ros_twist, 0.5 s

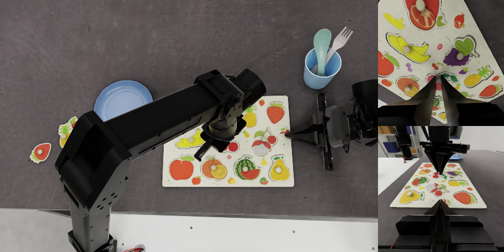R 266 -110 13, -3 93 -37, 100 3 0, 0. L 256 37 22, 0 1 -100, 77 -64 0, 11. Camera -3 1 842, 33 14 -93, 4 -99 -13

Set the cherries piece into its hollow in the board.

right_twist: {linear: {x: 0.001, y: 0.000, z: 0.000}, angular: {x: 0.00, y: 0.01, z: 0.00}}
right_gripper: {position: 0.000}
left_twist: {linear: {x: 0.000, y: 0.000, z: -0.002}, angular: {x: 0.00, y: 0.00, z: 0.00}}
left_gripper: {position: 0.026}
